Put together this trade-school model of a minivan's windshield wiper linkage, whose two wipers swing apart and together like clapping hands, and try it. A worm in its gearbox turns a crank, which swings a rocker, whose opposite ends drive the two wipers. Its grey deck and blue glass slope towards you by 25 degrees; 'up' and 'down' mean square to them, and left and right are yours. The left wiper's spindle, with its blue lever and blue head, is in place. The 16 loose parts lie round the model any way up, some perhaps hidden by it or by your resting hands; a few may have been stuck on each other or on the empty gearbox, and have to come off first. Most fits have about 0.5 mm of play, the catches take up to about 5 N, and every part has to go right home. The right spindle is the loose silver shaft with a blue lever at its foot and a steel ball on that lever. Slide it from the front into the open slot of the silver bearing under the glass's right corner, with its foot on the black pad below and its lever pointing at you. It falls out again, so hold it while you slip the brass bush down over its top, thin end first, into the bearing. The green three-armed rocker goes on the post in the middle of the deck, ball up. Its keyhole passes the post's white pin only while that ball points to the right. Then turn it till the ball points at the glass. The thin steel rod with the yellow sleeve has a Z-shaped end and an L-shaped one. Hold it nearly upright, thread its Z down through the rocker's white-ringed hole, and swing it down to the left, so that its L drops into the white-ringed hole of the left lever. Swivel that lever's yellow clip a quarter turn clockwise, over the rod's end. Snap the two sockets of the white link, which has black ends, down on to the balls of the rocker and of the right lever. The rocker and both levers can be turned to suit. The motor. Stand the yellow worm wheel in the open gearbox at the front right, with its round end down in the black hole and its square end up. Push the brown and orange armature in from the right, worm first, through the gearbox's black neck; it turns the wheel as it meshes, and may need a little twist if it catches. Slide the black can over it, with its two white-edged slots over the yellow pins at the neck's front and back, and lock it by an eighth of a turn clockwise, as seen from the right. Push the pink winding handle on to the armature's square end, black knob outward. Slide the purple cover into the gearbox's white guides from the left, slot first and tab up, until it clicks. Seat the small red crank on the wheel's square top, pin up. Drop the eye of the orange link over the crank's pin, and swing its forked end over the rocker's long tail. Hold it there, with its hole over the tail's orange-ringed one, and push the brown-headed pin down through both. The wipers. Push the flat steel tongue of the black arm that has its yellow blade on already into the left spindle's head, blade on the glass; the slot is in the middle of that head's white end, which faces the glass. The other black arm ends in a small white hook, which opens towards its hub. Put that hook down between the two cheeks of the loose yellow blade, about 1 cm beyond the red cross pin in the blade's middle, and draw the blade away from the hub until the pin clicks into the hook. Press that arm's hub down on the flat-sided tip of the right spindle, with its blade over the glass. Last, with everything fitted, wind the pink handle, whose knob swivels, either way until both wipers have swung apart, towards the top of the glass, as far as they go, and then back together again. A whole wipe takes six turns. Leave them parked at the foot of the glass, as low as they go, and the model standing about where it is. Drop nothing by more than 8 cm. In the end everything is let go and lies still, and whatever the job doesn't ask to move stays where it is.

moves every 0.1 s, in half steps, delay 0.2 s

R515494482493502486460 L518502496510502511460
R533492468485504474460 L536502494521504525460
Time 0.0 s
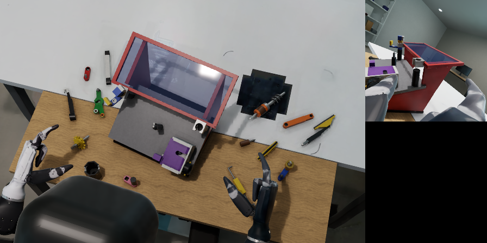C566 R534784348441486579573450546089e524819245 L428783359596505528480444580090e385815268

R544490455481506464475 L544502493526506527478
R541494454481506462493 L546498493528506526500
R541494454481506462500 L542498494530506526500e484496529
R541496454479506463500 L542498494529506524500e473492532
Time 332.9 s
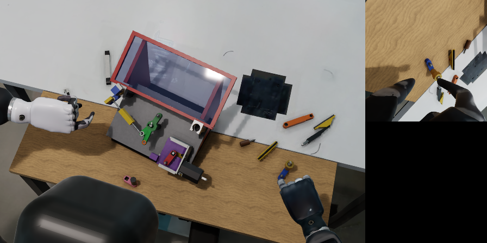C566 R562803340503588548451460578030e584781240 L439779382555552565581486443034e355734336

R518504553498482465500 L476504485473480484500
R509514552495480466500 L475506483473478482500
R502520550493482468500e511468570 L475506483473478482500
R502520550494482470500e510462573 L475508483473480484500
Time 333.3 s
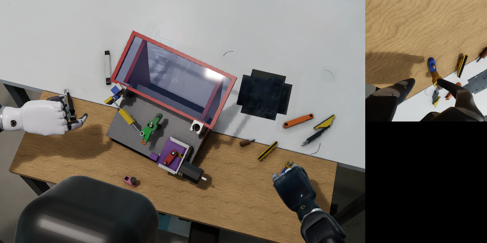C566 R565811347518589543434479572030e588775251 L435778379554557562584465459034e352735331

R512502555499484473500 L475506483473480484500
R515498556502488476500 L475506483473480484500
R500520538501492489500 L475506483471480484500
R496532527e496490533 L475508481471480484500
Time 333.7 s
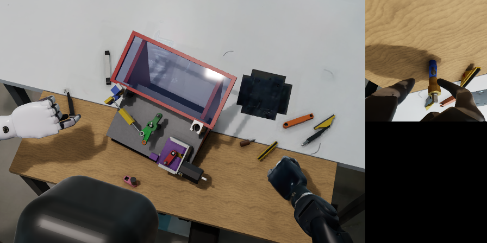C566 R567818355533586540423500564030e589771263 L431777376553561559582446482034e348734326

R498522513e505478521 L475506481473480484500
R508490516 L476506481471480482500
R508476518508500499500 L476506481471480482500
R504492505 L476506481473480484500
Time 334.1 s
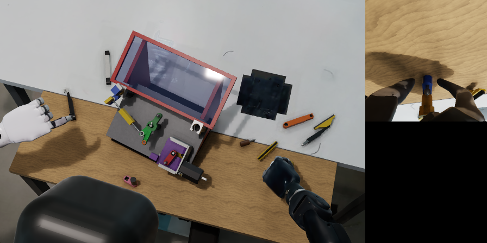C566 R565825356532587538421502562030e588770268 L428776374553565554576435503034e346733323

Re510470509 L476506481473480484500
Re510464511 L476506481473480484500e487498473
R510480511 L476506481471480482500e487498473
R506482511 L475508481471480482500
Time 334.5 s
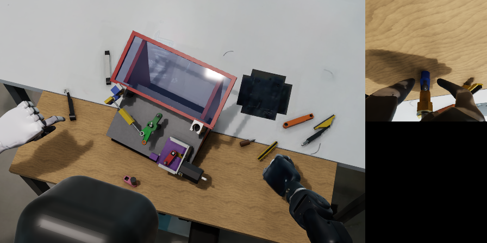C566 R565825357532587539421501561030e589768269 L424775371556567549565428526034e344732319

R498508494 L476508481471480484500
R497512492e506478511 L478502480473480484500
R499504498e506474511 L478502480473480484500
R504488507 L477504482471480484500
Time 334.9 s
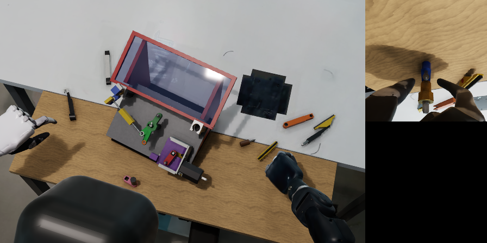C566 R566823358532586540421501562030e590765270 L421775368558569543550428548034e342731315

R503488508 L485506488482488491500
R498506494 L487502487487490492500
R497510492 L485502488483488489500
R499504498 L485504486482488491500
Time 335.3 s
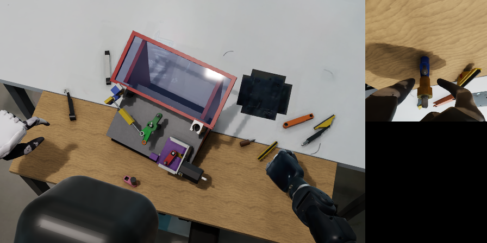C566 R566821359533585541421500562030e590762271 L418774366561569539536432564034e341728312

Re503484509 L487504487482488491500
Re503482509 L487502487482488489500
R503490508 L487502486482488489500
R502492506 L490502489489492493500
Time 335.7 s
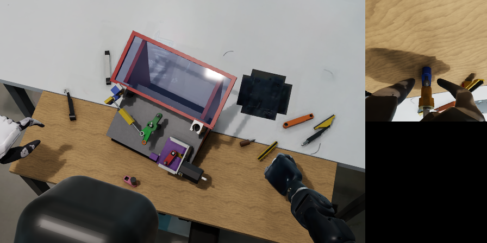C566 R566824357532586540421501562030e591761272 L415774365563569536525438574034e341726311

R501506496 L494502494
R500508494 L497504497
R499504498 L497504499
L497504499
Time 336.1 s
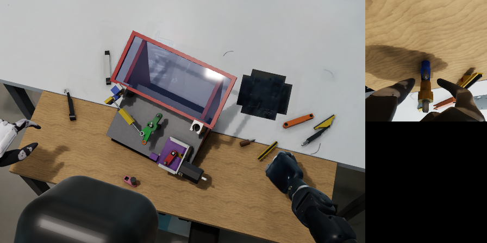C566 R566822358532585541421500562030e591760272 L414774363565568535519441579034e341725309

L497504499
hold
hold
hold
